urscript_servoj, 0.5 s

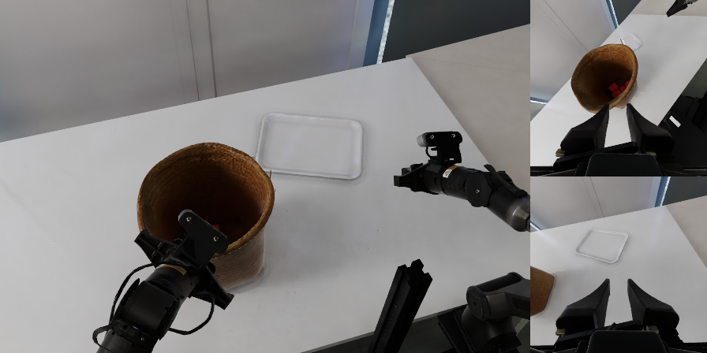R joints 5 58 -27 18 18 -6, 285 -265 182, 73 12 -67, -1 -98 -19, 29. L joints -47 32 -51 12 67 6, 142 204 312, 65 -35 -67, -70 -62 -35, 31. Camera -333 229 1111, 59 -17 -79, -28 -96 0
servoj([0.0952, 1.0066, -0.4784, 0.3168, 0.3133, -0.1103]) # right
rq_move(180) # right
servoj([-0.8154, 0.5662, -0.8871, 0.2113, 1.1643, 0.1015]) # left
rq_move(177) # left

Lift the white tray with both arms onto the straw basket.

servoj([0.0307, 1.4562, -0.7820, 0.5184, 0.3399, -0.1903]) # right
rq_move(181) # right
servoj([-1.1106, 1.1631, -1.2327, 0.3490, 1.1244, 0.1416]) # left
rq_move(180) # left
